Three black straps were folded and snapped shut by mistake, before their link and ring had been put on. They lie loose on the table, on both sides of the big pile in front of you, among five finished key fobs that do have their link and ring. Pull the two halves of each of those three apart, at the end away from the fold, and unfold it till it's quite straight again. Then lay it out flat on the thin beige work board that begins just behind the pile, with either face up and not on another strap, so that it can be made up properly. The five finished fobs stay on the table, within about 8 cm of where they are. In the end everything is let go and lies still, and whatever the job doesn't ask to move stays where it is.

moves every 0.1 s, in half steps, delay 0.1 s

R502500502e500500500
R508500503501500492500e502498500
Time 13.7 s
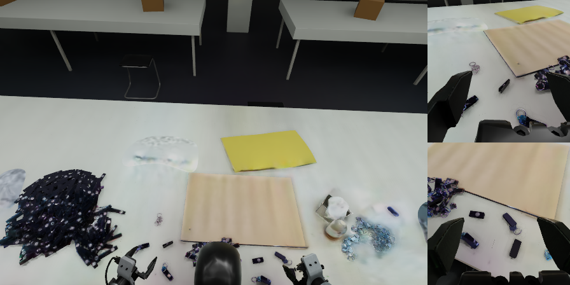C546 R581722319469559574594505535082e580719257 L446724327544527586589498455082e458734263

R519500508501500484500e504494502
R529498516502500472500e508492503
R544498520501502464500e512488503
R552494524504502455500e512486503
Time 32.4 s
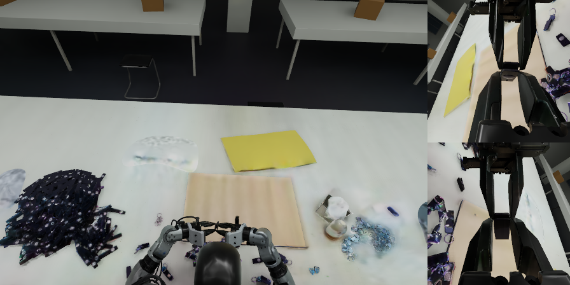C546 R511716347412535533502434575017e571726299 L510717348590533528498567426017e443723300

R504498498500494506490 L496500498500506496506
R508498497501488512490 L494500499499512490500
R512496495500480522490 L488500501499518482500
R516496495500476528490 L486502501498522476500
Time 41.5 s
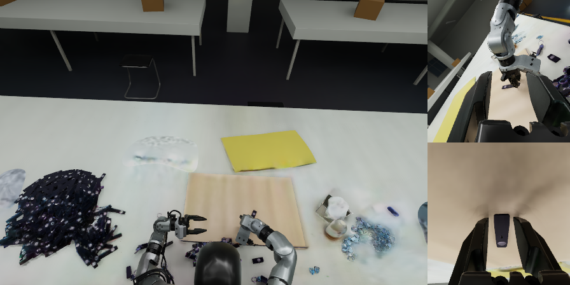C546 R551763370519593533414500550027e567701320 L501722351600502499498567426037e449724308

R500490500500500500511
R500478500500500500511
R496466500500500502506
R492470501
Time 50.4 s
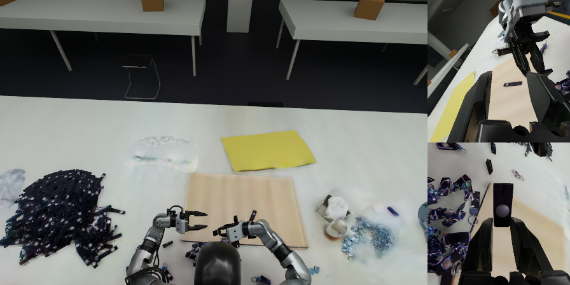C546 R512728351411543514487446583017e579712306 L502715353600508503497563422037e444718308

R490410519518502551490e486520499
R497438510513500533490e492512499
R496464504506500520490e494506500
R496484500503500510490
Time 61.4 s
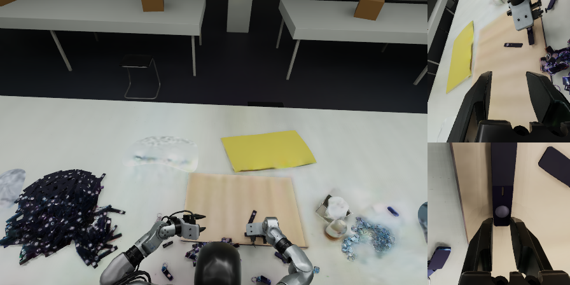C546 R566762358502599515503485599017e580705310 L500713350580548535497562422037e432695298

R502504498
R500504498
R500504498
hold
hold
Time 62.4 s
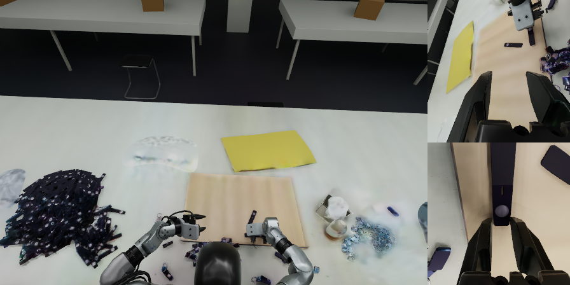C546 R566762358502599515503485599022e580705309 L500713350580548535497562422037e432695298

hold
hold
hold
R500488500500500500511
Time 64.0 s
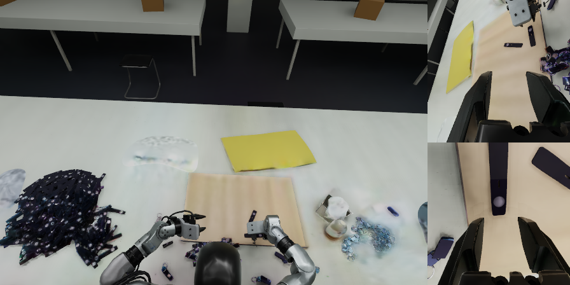C546 R566758358502599515502485599037e581703309 L500713350580548535497562422037e432695298

hold
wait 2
L496506502498498500500e500500500
L489520511490490503500e500500504
L478540522479480508500e503502508
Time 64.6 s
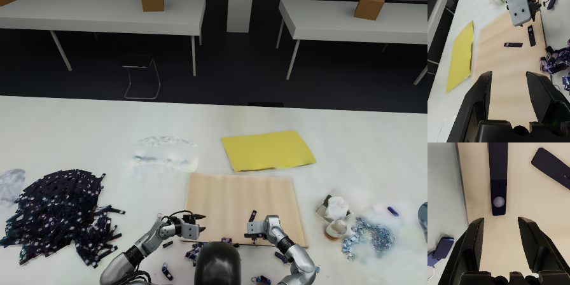C546 R566758358502599515503485599037e581703309 L500713351580548536498562421037e432695298

L462566531467470513500e503502512
L450590530455462516500e505504516
L436614521446456521500e505504518
L425624510440454525500e508504519
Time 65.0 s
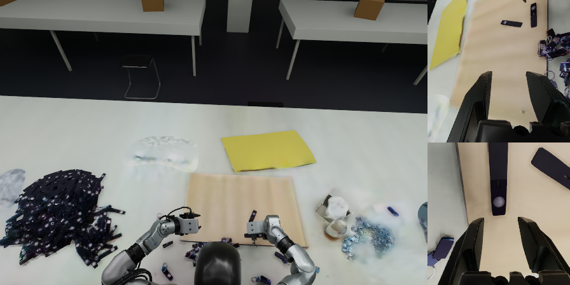C546 R566757358502599515503485599037e581703309 L493726356567563538511543410037e433695300

L415628495438452531500e508502521
L408624480439452535500e510500523
L402620460437454539500e510498521
L404602450441458541500e510496521
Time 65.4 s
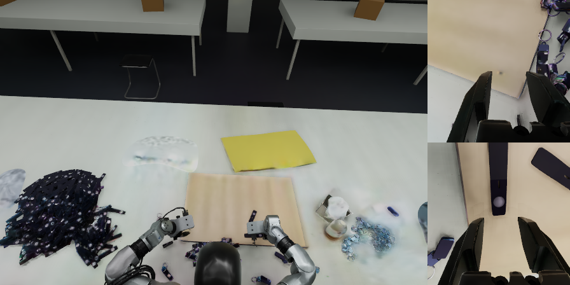C546 R566757358502599515503485599037e581702309 L480743356546583530528518406037e434695303

L407582445447462540500e510496519
L417564445457468536500e507496515
L434544453466476529500e505498510
L457528465478486520500e505498508
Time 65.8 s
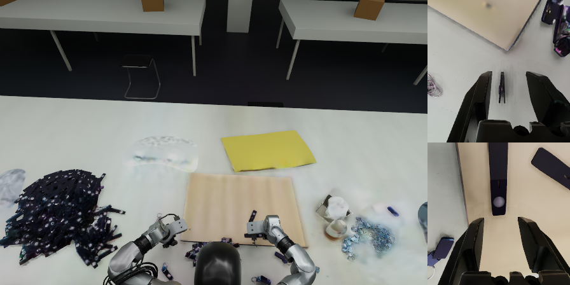C546 R566757358502599515503485599037e581702309 L465756348522597511546500411037e436694306

L476514482489492511500e502500506
L491506493494498504500
L498502498
hold
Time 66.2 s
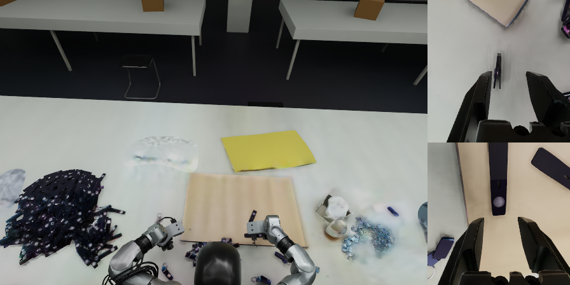C546 R566757358502599515503485599037e581702309 L461758345516599505551497414037e436693307

hold
hold
hold
hold
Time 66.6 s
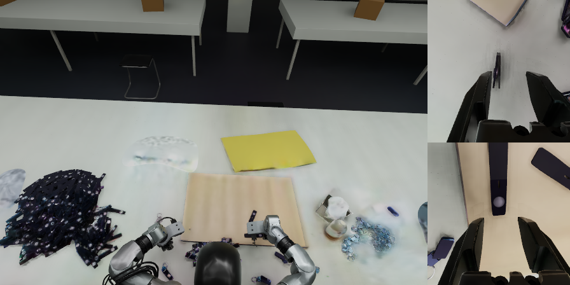C546 R566757358502599515503485599037e581702309 L461758345515599504551496414037e436694307

hold
L498508500
L496514502
L494516502
L492516503
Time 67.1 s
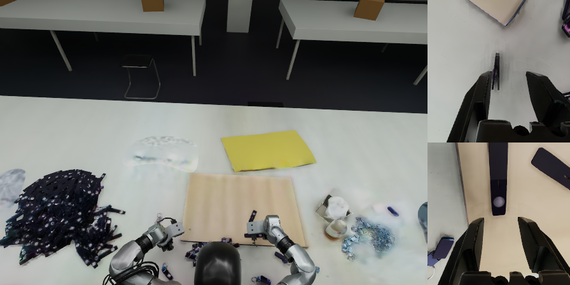C546 R566757358502599515503485599037e581702309 L461760345515599504550495414037e436694307

L494514500
L494514500
L496510500
L498506498
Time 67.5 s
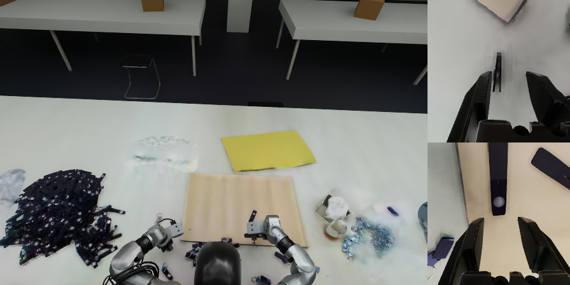C546 R566757358502599515503485599037e581702309 L460762345515599504551496414037e436695307

L501504494
L503504494
L503502492
L503500490
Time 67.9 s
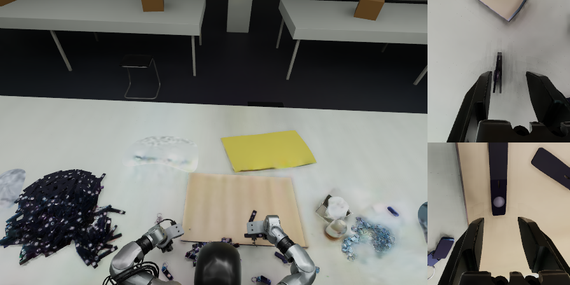C546 R566757358502599515503485599037e581702309 L460763345514599505550497414037e436695307

L505500488
L505500488
L505498488
L505498486
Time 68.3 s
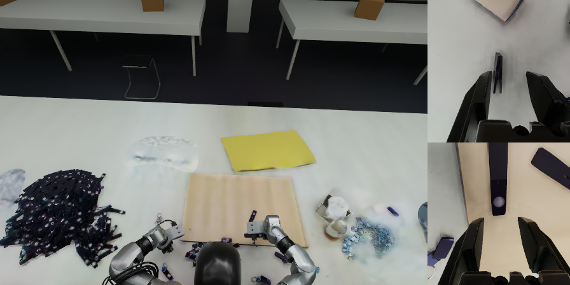C546 R566757358502599515503485599037e581702309 L461762344514599506550498414037e436695307

L505498486
L503498488
L501498492
L500498496
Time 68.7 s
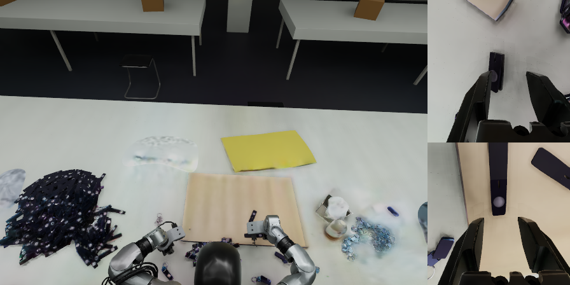C546 R566757358502599515503485599037e581702309 L462762342514599505550497414037e436695306

hold
hold
L494500500
L490500499
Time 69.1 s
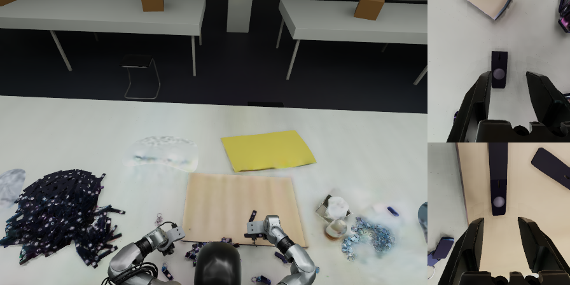C546 R566757358502599515503485599037e581702309 L461762342514599504551497414037e436694306

L486500501502502500500
L486502501
L484504501
L486504499
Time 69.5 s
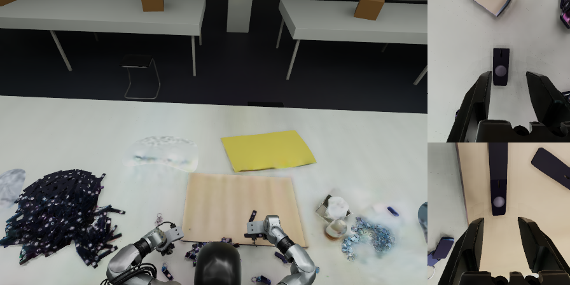C546 R566757358502599515503485599037e581702309 L461762342516599505550497413037e435694305

L486502499
L488506499498502500495
L488508499498502500495
L486510499500500502495
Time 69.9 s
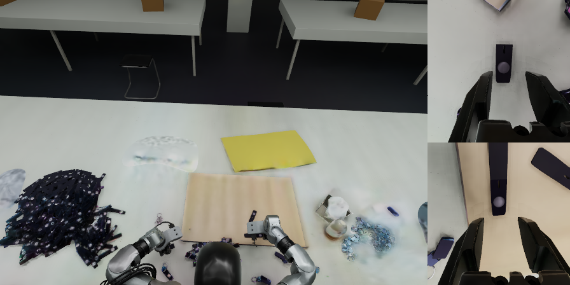C546 R566757358502599515503485599037e581702309 L459762342516599505549496413034e435694304

L488510499
L488510499
L490510501
L492512499
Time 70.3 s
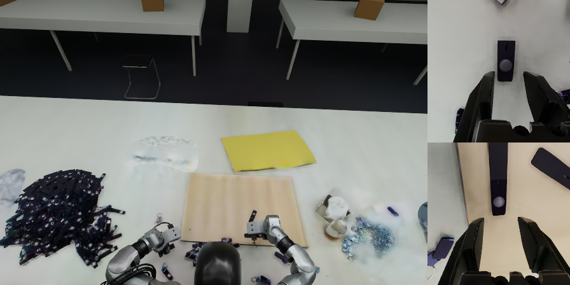C546 R566757358502599515503485599037e581702309 L458764342516599505549496413031e435694304

L494512499
L496508498
L498504500
L498504500
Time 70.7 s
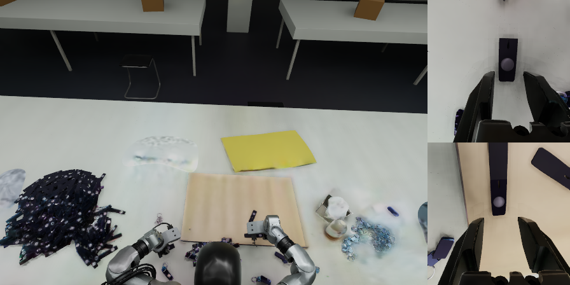C546 R566757358502599515503485599037e581702309 L457765342516599505550497413031e435694304

L498504498
L498504498
hold
hold
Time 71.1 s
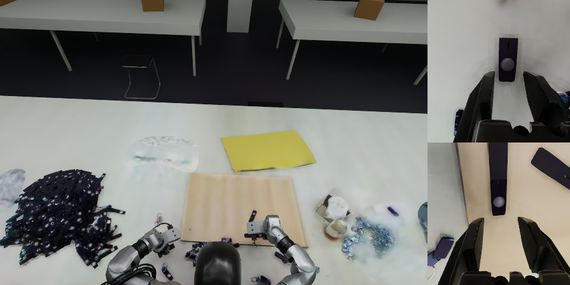C546 R566757358502599515503485599037e581702309 L457765342515599505549497413031e435694304

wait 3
L498500502
L496500502
L498500502498500500469
L500498500498500498469
L500498500500500500483
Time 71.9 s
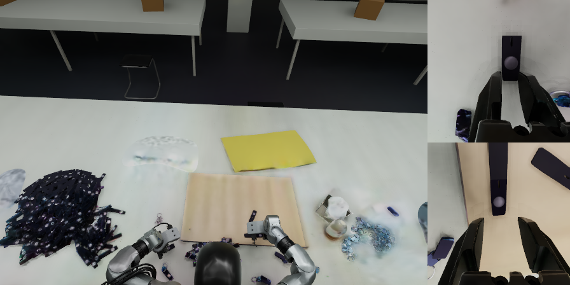C546 R566757358502599515503485599037e581702309 L456765342515599505550497413017e435695304

L500498500500500500484
L498498500500500500484
L498498500500500500484
L498486502
L500474502
L498472500
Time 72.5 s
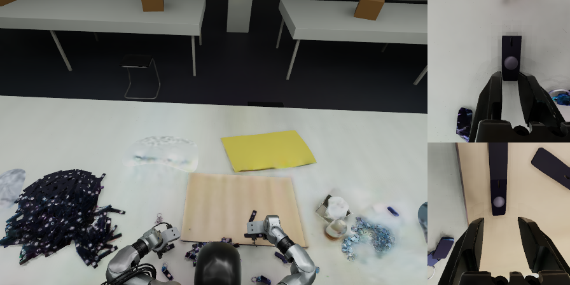C546 R566757358501599515503485599037e581702309 L456764342515599505550497413017e435694304

L502482500
L504492502
L504496502
L504496504
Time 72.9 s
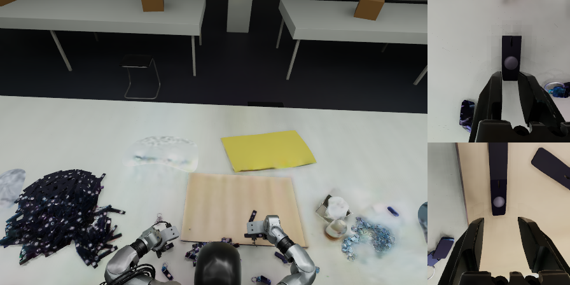C546 R566757358501599515503485599037e581702309 L455762342514599504550496413017e435693303

L504496504
L504496504
L504498502
hold
hold
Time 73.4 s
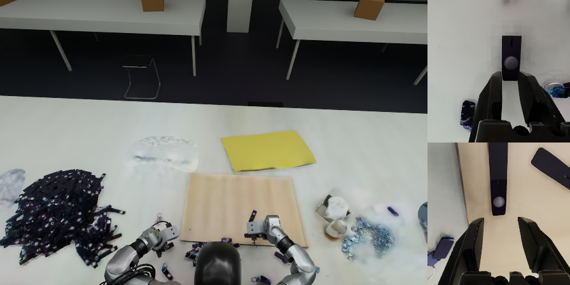C546 R566757358501599515503485599037e581702309 L456761342515599505550497413017e435693303

L508498505502504498490e500502502
L536494521507512489490e503508508
L575488538516526477490e505518516
L613478553525538464490e510530521
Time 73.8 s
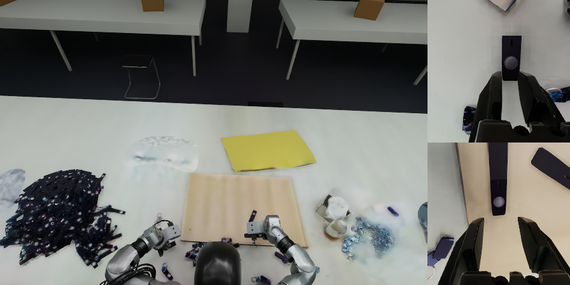C546 R566757358501599515503485599037e581702309 L460760344519598506545497411017e435694304

L639462559534548453490e512538523
L663438559541554442490e516546525
L671414550547558436490e520552522
L662392539551558434490e524558518
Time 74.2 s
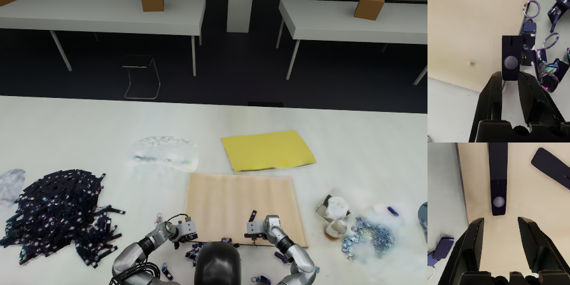C546 R566757358501599515503485599037e581702309 L490752353555582513514506401017e438702308

L640380523555554433490e525562512
L613370513557546435490e527562506
L585370503559538439490e526558500
L554382500556530445490e526554496
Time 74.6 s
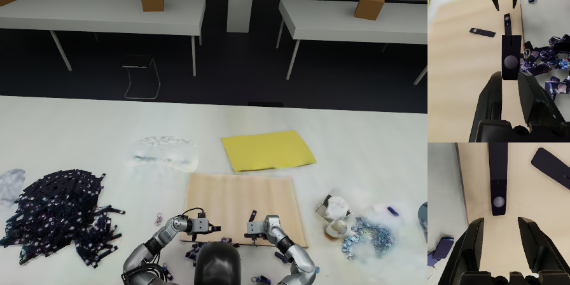C546 R566757358501599515503485599037e581702309 L510735354584553512494530405017e442712310

L530396496550522454490e525548492
L510420495543514464490e521540490
L500442496534508475490e517530491
L496462496523504484490e511518493
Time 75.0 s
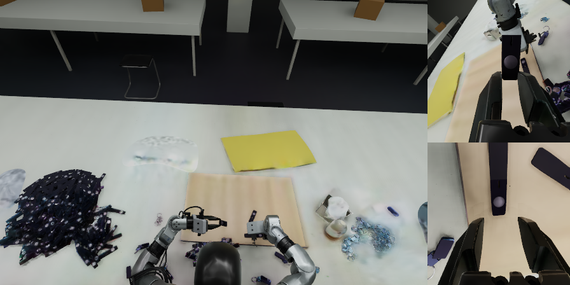C546 R566757358501599515503485599037e581702309 L515719354596525512495557418017e446720309

L498480496511502491490e506510498
L500494496506502498490
L504498496
L504500496
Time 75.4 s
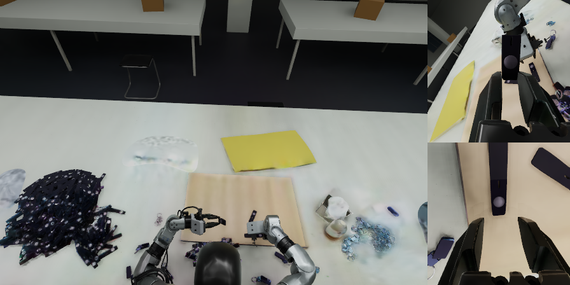C546 R566757358501599515503485599037e581702309 L515716354597520513498563422017e448722308

L504498496
L504498496
L504498496
L504498496
L502498498
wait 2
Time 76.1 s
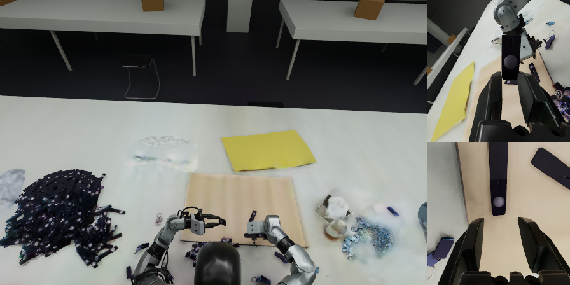C546 R566757358501599515502485599037e581703309 L515716353597520513497564423017e448723308

R498500500500498500500e500500500
R490502497498496504500e500500500
R477506492495490512500e500502500
R461510485490486521500e498504500
R448512482488482529500e496506502
R434508481487480535500e494506502
R420504479488476543500e494508502
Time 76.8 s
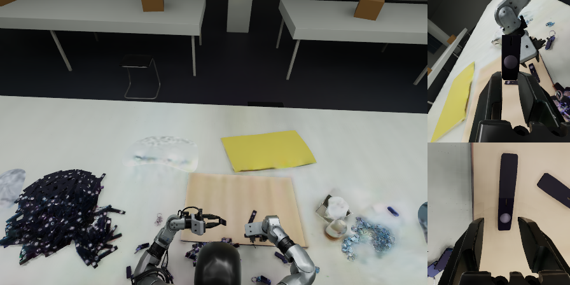C546 R560759356489599510496490599037e580703309 L515715353597520513497563423017e448723308

R412494477488474549500e494510502
R406482478492472555500e494510502
R404470480495472561500e494510502
R404454482499474564500e494510502
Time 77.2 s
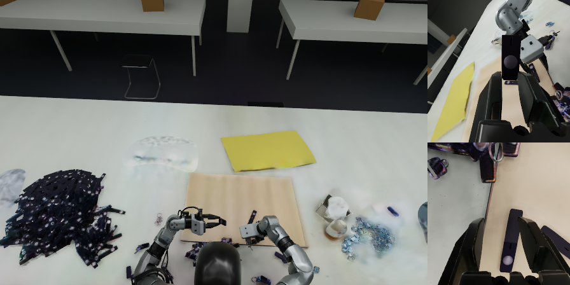C546 R546758352461592500483493598037e579705310 L515716353597520513497563423017e448723308

R407440488506476568500e494510502
R413426493510480571500e494510500
R422416498514482573500e492512503
R434408501520486571500e492512503
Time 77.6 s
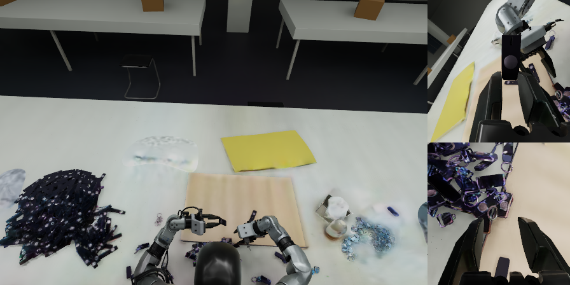C546 R531749350429571495474482595037e578706310 L515716353597520513497563423017e448723308

R448402506524490568500e492512501
R463400509526492566500e492510503
R473402512527496562500e492510503
R487408511529500556500e494508502
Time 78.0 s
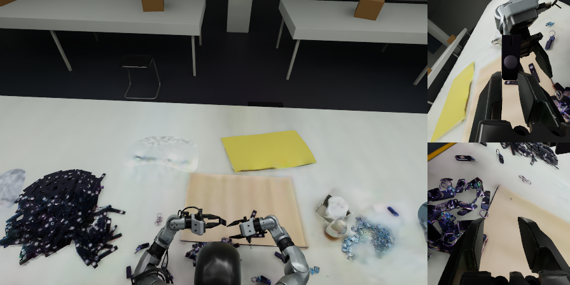C546 R523734351408540497480460589037e577708310 L515716353597520513497563423017e448723308

R495416510526502550500e494508500
R501426510524504544500e494508502
R505438508521504536500e494506502
R506454505516504527500e496504500
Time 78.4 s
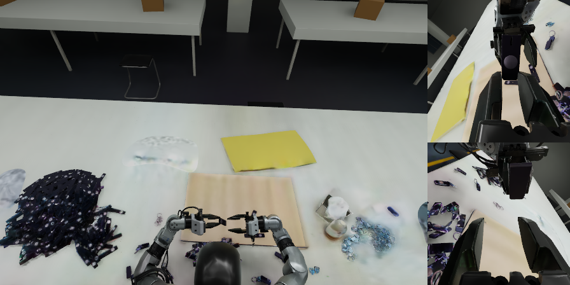C546 R523721353401514502494443582037e576709310 L515716353597520513497563423017e448723308

R504470504511502517500e496504500
R500482502505502510500e498502500
R500490502500500506500
R498494500
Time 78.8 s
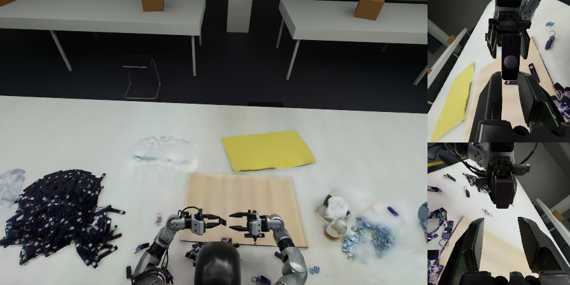C546 R524717354400506504500437578037e576710310 L515716353597520513497563423017e448723308

R498496500
R498496500
R498496500
R498496500
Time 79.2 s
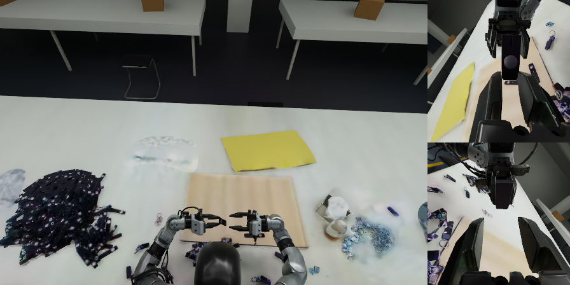C546 R524717354400505504500438578037e576710310 L515716353597520513497563423017e448723308

hold
hold
hold
hold
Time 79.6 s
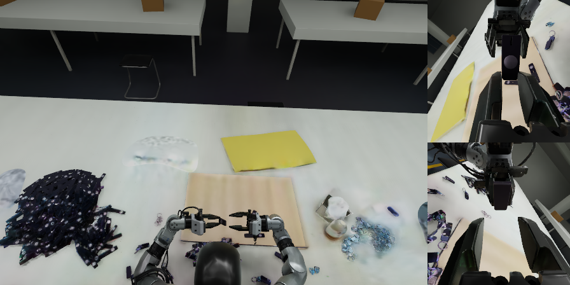C546 R523716354400504504501438578037e576710310 L515716353597520513497563423017e448723308

R490500501e498500502
R466498501e495498506
R446498500e491496511
R446502498e491496511
R468504499e495498506
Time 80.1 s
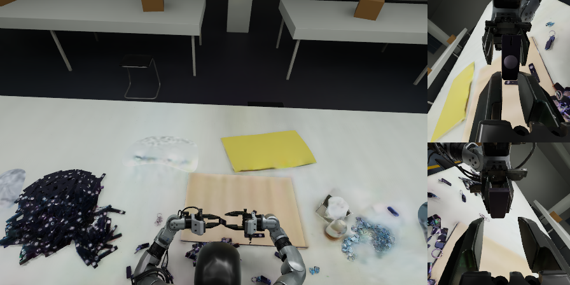C546 R518715354400503505502438578037e575710311 L515716353597520513497563423017e448723308

R488504499
R496502498
hold
hold
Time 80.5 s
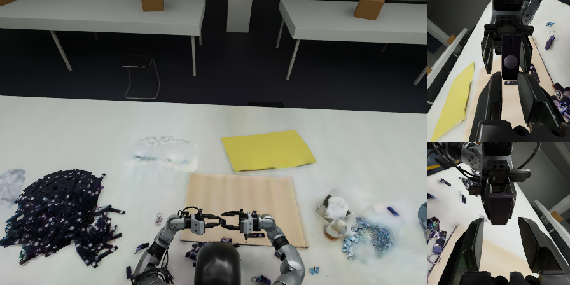C546 R515716354400503505502438579037e575710312 L515716353597520513497563423017e448723308

hold
hold
hold
hold
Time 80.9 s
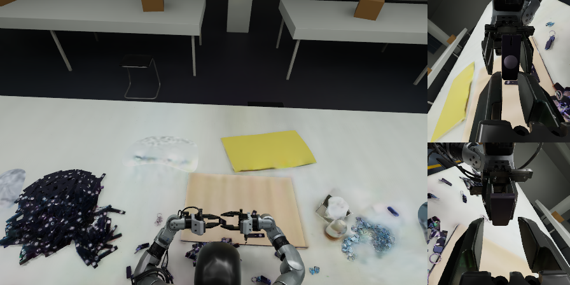C546 R515716354400504504501438579037e575710312 L515716353597520513497563423017e448723308

hold
R504500502
R506500501
R506500501500502500495
R504498502500502502495
R502498502500500502492
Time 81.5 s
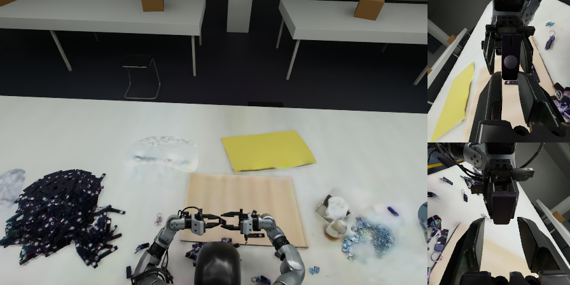C546 R515716354400505504500438578034e575710312 L515716353597520513497563423017e448723308

R502500500500500502492
R502500500500500502492
R502496500500502502492
R502496502500502502492
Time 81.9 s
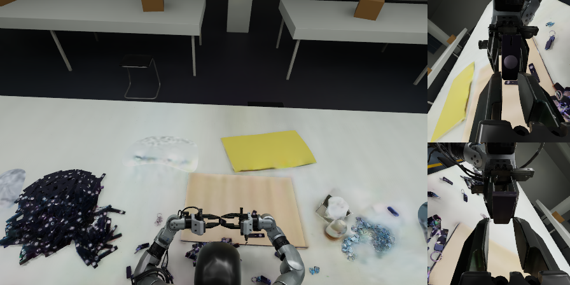C546 R516716354400504504501438578022e575710312 L515716353597520513497563423017e448723308

R500498500500500500492
R500500502500500500492
R500500502500500500492
R500498502500500500495
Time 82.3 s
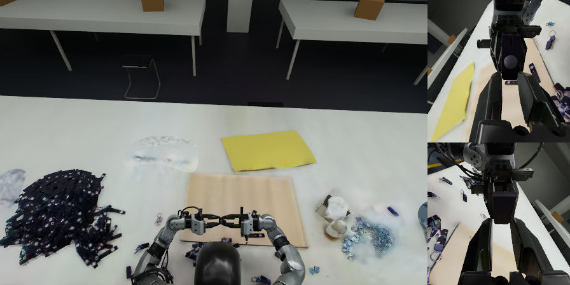C546 R516716354400504504501438578017e575709312 L515715353597520513497563423017e448723309

R500498500500500500495
R502500502500506494506 L498500498498496504490
R506502503499512488500 L494500499499492510490
R510506505500520478500 L488502497499486518490
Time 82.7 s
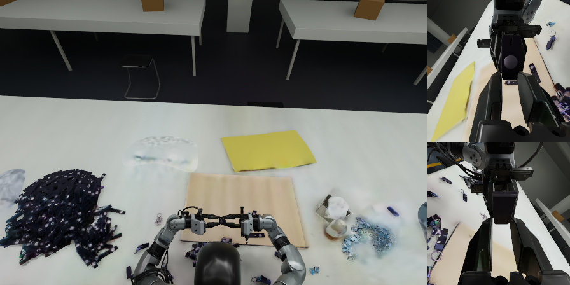C546 R516716354400507507501438578017e577707310 L515715353597521515498563423017e447721308

R510508505500524472500 L484502497500482522490
R514508505499526466500 L482504499500478526490
R510508505501528466500 L482504499500478528490
R514508505501530466500 L482506501498476528490
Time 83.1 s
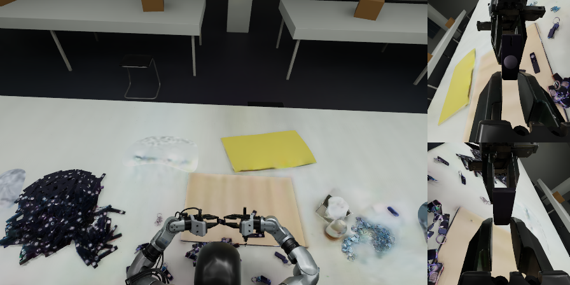C546 R518716355404523519501438578017e583701307 L513715353592532524498563422017e443718307

R514506505501530466500 L482506501498476530490
R514502501502526470500 L482508503498478526490
R514502499502522474500 L478512506498480522490
R514498497501512484500 L479518510497488512490
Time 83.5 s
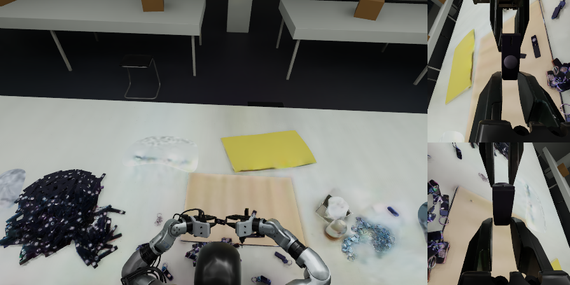C546 R521717355415540534502438578017e587692302 L511714353582545534497564423017e440713308

R514492495501506492500 L479522514497492508490
R510492497 L483518513498494504490
R506486496 L485518515498494504490
R503484494 L485520515498494504490
